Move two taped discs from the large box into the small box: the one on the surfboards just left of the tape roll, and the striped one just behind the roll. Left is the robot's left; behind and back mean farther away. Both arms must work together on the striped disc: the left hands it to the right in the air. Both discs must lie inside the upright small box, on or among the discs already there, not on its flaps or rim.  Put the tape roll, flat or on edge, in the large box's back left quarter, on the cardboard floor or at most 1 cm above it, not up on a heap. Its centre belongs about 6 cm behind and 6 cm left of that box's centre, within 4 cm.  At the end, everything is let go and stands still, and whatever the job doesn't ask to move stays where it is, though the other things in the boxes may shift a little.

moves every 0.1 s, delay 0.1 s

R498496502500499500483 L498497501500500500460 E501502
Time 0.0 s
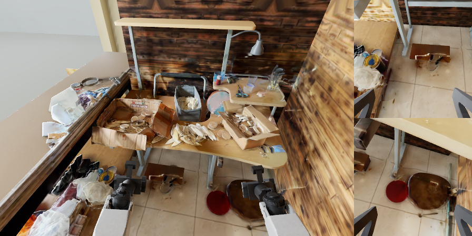C540 R585690358510564577599483501089e576655208 L444685365496561579599511496089e447655214 E500540

R496492502500499501483 L496494501499500499460
R491481507502498502491 L490488503498499499460
R486472512503497503500 L486480506498499498467
R482463516504495503500 L481472509498499498483
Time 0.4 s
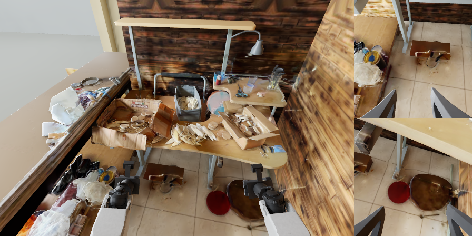C540 R581683361506562578599486504071e576655211 L440682365497565576600508497025e446655216 E500540

R480458519504495504500 L478468510497498498495
R480456519504495504500 L477468510496498498500
R481455519504495504500 L478468510497499497500
R479456519505495504500 L478468510497499497500
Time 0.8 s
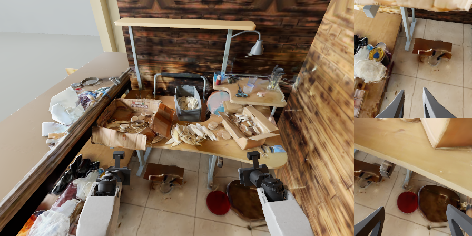C540 R574669368497559581599491510071e576654216 L433673368498569572600504499022e439653221 E500540

R480457519505495504500 L475469509496498499500e388466516
R479457518504495504500 L470468508494498499500e377455520
R479457518504495504500 L463464507492498498500e373444525
R479455519504495504500 L456457508491497498500e373435530
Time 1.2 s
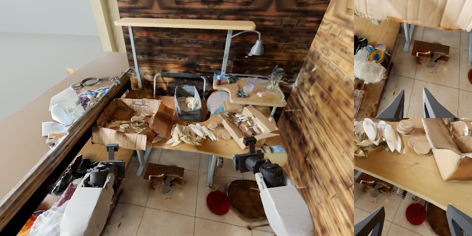C540 R566653375489553584599496516071e576653225 L430667371499570572600501500022e423649226 E500540

R479456519504495504500 L451452509490496498500e377428533
R480460517504495503500 L447449509489496497500e383422534
R482464514504496503500 L444446509488495497500e389417535
R489476508502497502500 L443446508488495497500e398416534
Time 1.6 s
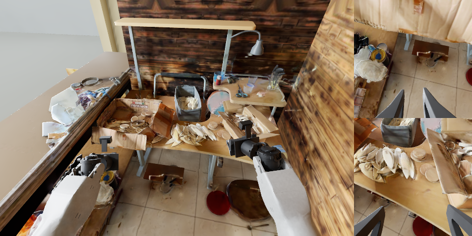C540 R559638383481548586598499522071e576652234 L424659374501573569600498501022e404639232 E500540

R494486504e505497508 L443447508488495497500e409418531
R496494501500499501500 L445451507489494498500e422424527
L453460505491495499500e434432521
R503499500 L458464504493496500500e446440517
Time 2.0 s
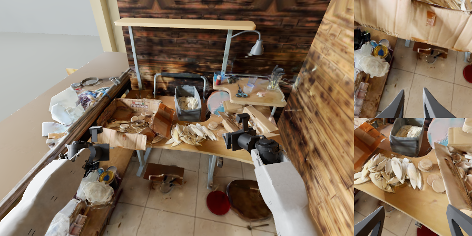C540 R555634384478547586597501524071e576651238 L416649376501578563600495504022e387625238 E500540

R502501499 L465470504495497500500e458449512
R502501499 L472476504497497500500e468459509
R502500499 L480482504
R502500499e508499499 L488489503499499501500
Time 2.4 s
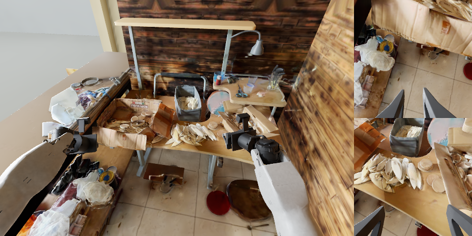C540 R555634384478547586597501524071e576651238 L405640378499580560600495508022e375611242 E500540

R502501499e509499499 L498498500e488481504
R503501499 L498500500e485476504
L491491502
L486484506501498501500
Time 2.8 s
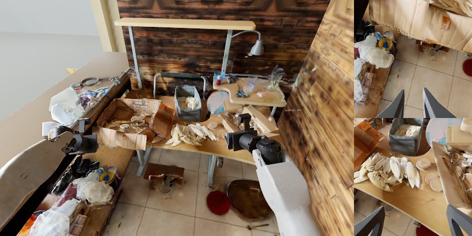C540 R557634384479547586597500524071e578651237 L406641377501582557600494507022e371605244 E500540

L494492503e492486503
Le493488501
hold
L496495501
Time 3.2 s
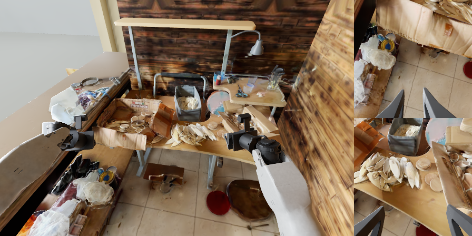C540 R557634384479547586597500524071e578651237 L405639378501582557599494508022e369601245 E500540

L498498500
hold
hold
hold
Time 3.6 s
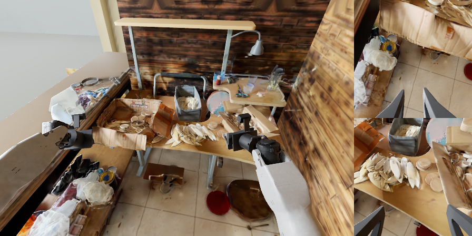C540 R556634384479547586597500524071e578651237 L404639378500582557599494508022e369601245 E500540

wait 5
B504503496
B508506492
B512509488
B515511487
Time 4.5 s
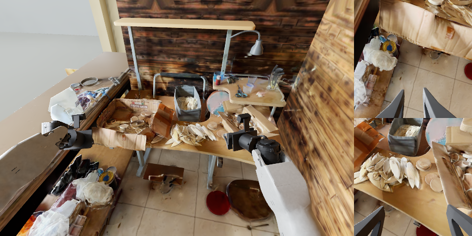C540 R557634384479547586597500523071e578651238 L405639379500582557600494508022e368601247 E500540

B516512486
B516512486
B516512486
B516512486
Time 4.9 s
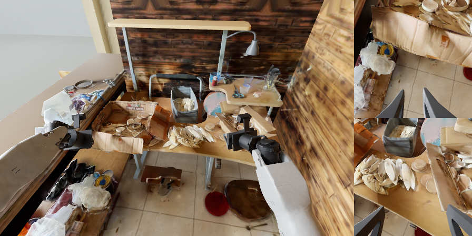C540 R565636389477547585597500526071e589652243 L413640381499582557599494510022e380603247 E500540

B516512485
B516512485
B516512486
B516512486
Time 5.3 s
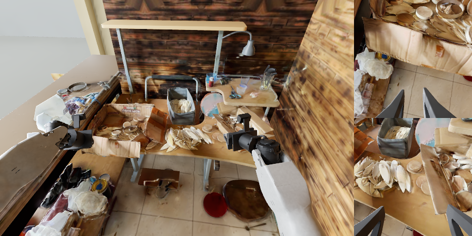C540 R561637388477547585596500526071e586654243 L409642379499582557599494511022e377604245 E500540

B516512486
B516512486
B516512485
B516512485
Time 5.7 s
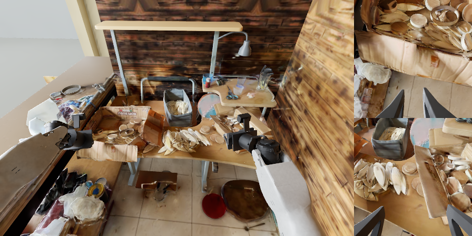C540 R558635389478547586597500524071e580651242 L406639382500582557599494509022e371602248 E500540

B516512485
B516512486
B516512486
B516512486
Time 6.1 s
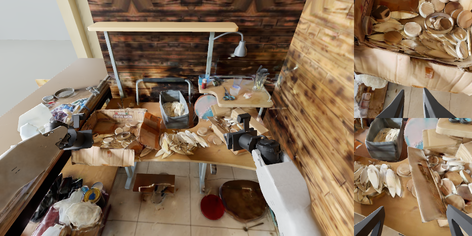C541 R558637385478547586597500524071e580654238 L406642379500582557599494509022e371604245 E500540

B516512486
B516512486
B516512486
B516512486
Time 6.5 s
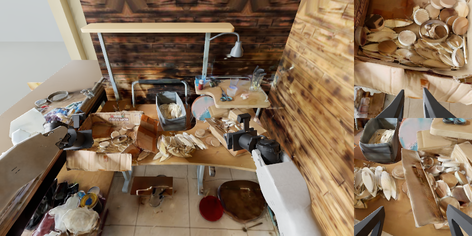C539 R561633384478547586597500525071e584649238 L409637377500582557599494509022e375600244 E500540

B515512485
B515513485
B515513485
B516513486
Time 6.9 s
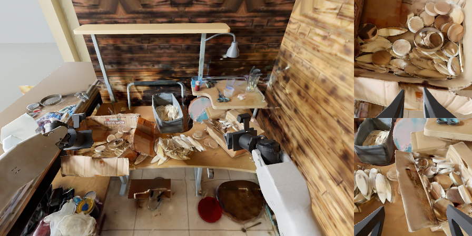C539 R557635386478547585597500525071e581651240 L405639378499582557599494509022e371601245 E500540

B516512486
B516512486
B516512486
B516512486
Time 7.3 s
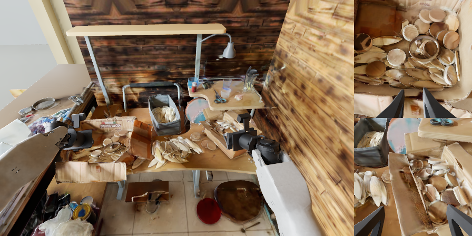C540 R560636387477547585597500526071e584652241 L408640379499582557599494510022e375602245 E500540

B516512486
B516512486
B512510490
B508507494
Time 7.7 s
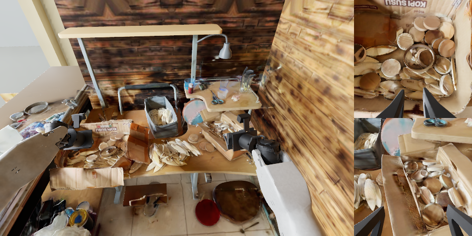C540 R558637386478547586597500525071e582653239 L406641379500582557599494509022e372604244 E500540

B504504497
hold
hold
hold
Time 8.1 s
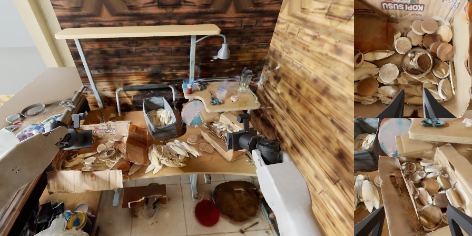C539 R560635388477547585597500526071e585651242 L408639379499582557599494511022e376601245 E500540

hold
L499504502499501499500
L497509505498503499500
L490518510495506498500e497487512
L487526514492508496500e499485519
L482527517491509495500
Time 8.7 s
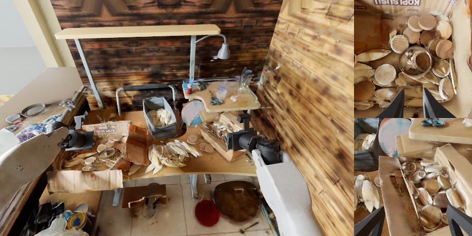C539 R560635388477547585597500526071e585651242 L410648380508586551599489502022e376600248 E500540

L473523522492508496500
L478517521494506497500e500475529
L489519518494508496500e503475531
L487520519494508496500e507479533
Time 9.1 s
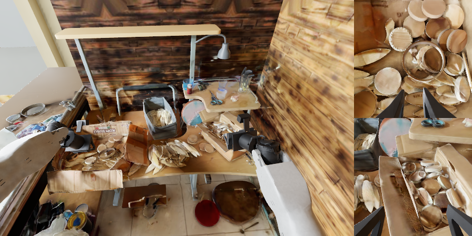C539 R560635388477547585597500526071e585651242 L405657385517589542598484493022e377595256 E500540

L481520521494506497500e510483534
L485513519496505498500e509486529
L492511517497504498500e510490524
L496506515
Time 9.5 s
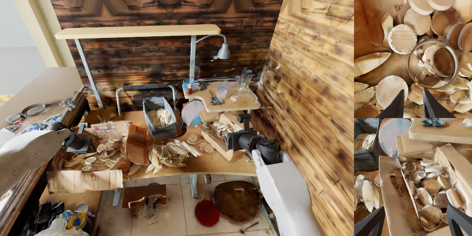C539 R560635388477547585597500526071e585651242 L400665389523591534597481488022e380591264 E500540

L499504511
L501505507500501499500
L501508504e503492510
L499507503e502490510
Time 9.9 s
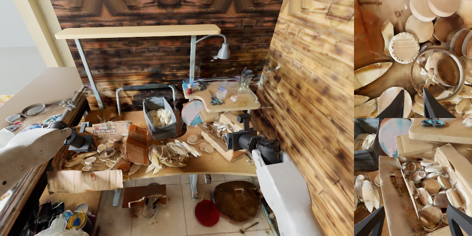C539 R560635388477547585597500526071e585651242 L399669391524591533597479487022e382590269 E500540

L500500506
L500497509
L501502505
L503503502e502496506
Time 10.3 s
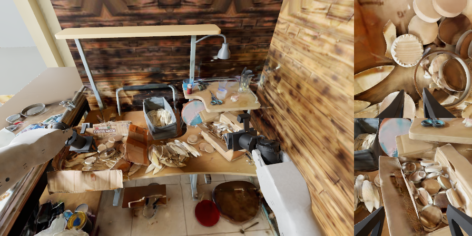C539 R560635388477547585597500526071e585651242 L399668393524591534597480487022e382588271 E500540

L502503500e501495504
L499498501
L499494504
L499497503
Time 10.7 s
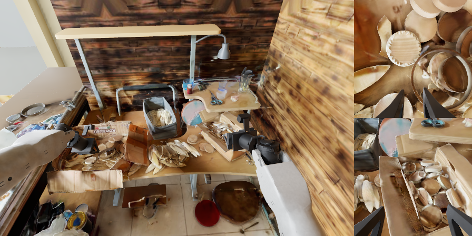C539 R560635388477547585597500526071e585651242 L400669393524591534597479487022e383587271 E500540

hold
L499502498
hold
hold
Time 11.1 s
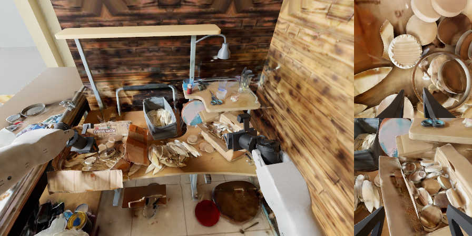C539 R560635388477547585597500526071e585651242 L400670393524591534597479487022e383587272 E500540

hold
L501502501499501500500
L501504502
L502509504499500499500
L505511505
L506515504499501499500e508499511
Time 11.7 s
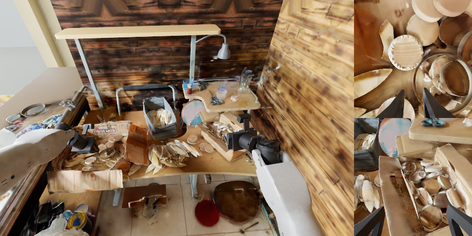C539 R560635388477547585597500526071e585651242 L400672394525591533597478487022e385588274 E500540

L507516504e509498512
L505510507
L505502510
L505503506
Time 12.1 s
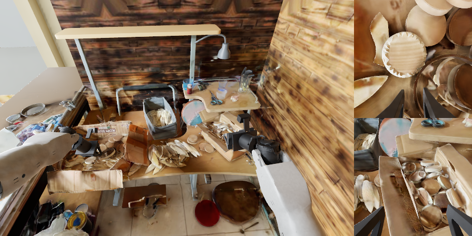C539 R560635388477547585597500526071e585651242 L402678395525591532597478486022e387588277 E500540

L503505503
L502503501
L501502500e500493504
L500501500500500499494e499493503
